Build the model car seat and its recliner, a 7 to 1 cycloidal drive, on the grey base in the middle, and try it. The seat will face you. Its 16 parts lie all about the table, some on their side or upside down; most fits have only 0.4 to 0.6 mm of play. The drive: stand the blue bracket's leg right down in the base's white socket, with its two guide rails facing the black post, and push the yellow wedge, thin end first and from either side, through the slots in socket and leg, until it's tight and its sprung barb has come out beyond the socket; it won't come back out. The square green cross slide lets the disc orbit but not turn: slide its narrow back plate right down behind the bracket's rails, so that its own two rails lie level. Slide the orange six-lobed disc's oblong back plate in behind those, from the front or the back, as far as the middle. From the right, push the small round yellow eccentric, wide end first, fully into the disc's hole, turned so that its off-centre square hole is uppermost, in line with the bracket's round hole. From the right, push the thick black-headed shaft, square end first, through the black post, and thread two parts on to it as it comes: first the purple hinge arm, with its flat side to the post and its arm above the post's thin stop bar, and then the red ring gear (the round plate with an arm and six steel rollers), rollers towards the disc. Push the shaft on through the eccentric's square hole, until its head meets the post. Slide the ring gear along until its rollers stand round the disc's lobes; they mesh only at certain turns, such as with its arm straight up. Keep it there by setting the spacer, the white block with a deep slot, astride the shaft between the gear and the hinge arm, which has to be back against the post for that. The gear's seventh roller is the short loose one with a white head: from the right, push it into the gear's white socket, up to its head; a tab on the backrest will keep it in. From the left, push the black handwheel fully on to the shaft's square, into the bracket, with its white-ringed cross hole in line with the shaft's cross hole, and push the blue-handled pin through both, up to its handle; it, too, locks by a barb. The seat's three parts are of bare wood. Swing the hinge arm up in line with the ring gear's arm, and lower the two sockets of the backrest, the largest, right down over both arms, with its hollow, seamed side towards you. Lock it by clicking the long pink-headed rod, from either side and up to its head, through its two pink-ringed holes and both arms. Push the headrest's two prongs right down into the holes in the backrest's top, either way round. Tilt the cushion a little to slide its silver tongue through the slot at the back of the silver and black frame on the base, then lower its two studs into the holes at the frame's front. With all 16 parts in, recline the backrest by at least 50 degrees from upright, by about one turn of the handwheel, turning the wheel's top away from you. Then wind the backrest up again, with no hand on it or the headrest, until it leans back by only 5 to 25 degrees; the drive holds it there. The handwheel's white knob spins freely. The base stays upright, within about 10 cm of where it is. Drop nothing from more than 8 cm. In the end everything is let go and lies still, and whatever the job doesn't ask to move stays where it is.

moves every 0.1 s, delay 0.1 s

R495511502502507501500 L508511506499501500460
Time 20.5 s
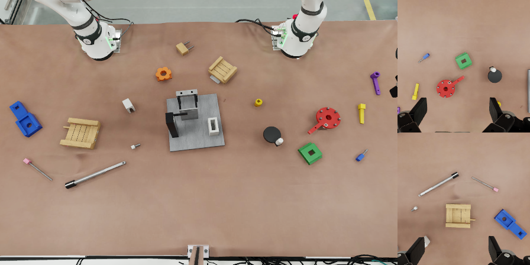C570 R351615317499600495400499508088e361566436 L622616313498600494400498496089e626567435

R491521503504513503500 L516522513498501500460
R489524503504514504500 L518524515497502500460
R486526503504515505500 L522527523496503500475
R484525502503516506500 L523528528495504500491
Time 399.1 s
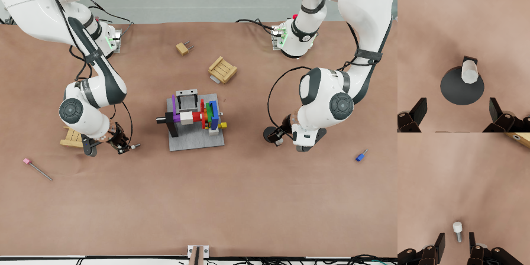C570 R420721319507600504464499593038e381584406 L578715328486598516424500435089e612579412

R498501498499499503500 L501499492497500497500
R498500498499499503500 L501499492497500497500
R498500498499499503500 L501499492497500497500
R498500498 L500499494497499497500
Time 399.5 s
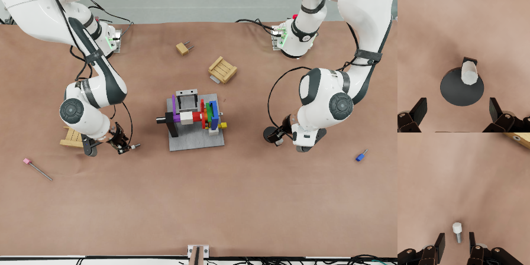C570 R420721319506600504463499593038e382584406 L578715328487598516424500435089e612579412

R499500498 L500499496498499498500
L500499497
hold
hold
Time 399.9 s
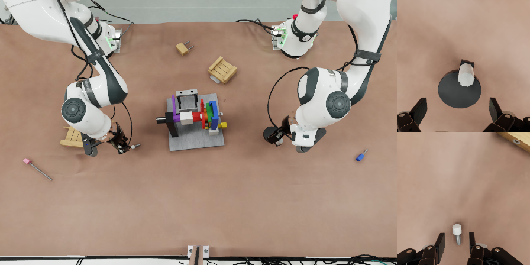C570 R419721318505600503462499593038e382584407 L578715326489598514424500435089e611579412

hold
hold
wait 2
R502502498500495500500
R502504497500489500500
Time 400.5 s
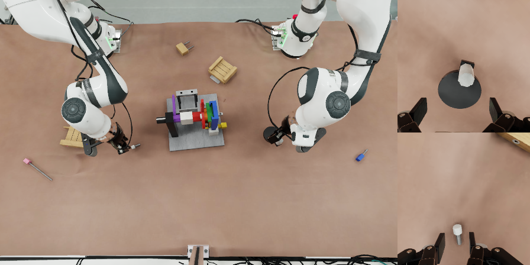C570 R419721318504600503463499593038e382584407 L578715326489598513424500435089e611579412

R503506498500490500500
R503508499501492499500
R504510500501495499500
R504512501501496499500
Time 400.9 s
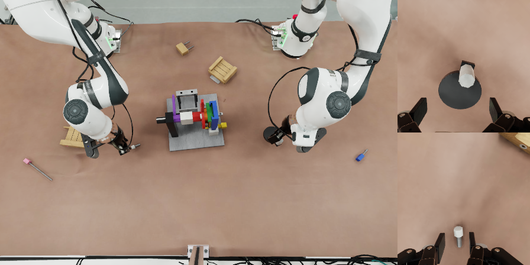C570 R419722318503600503457499590038e383585406 L578714326489598513424500435089e611579412

R504516501500497499500
R504518500500497499500
R504516500500497499500
R503514501500497498500
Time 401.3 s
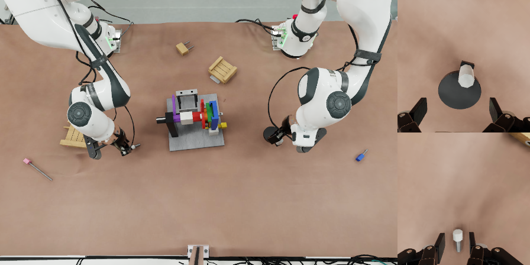C570 R419726318503600503457498590038e383587404 L578714326489598513424500435089e611579412

R503512500500497498500
R503510500500497498500
R504509501
R504509501
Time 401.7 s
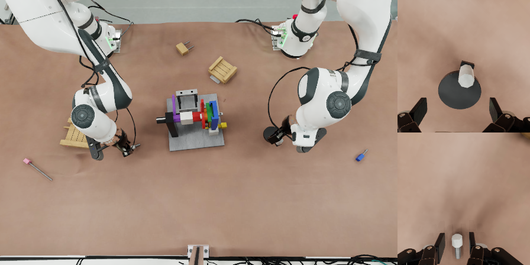C570 R419730318503600503456499590038e384589402 L578714326489598513424500435089e611579412

R504509501
R504507500
R504505500
R504504500
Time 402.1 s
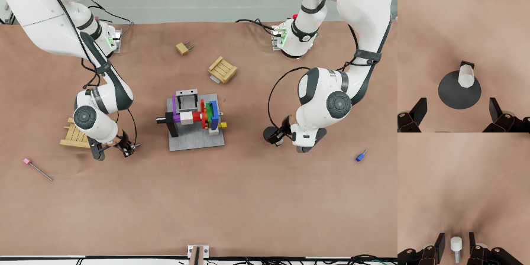C570 R419733318503600503456499590038e385590401 L578714326489598513424500435089e611579412

R504502500
R503501501
R503501501
R503501501
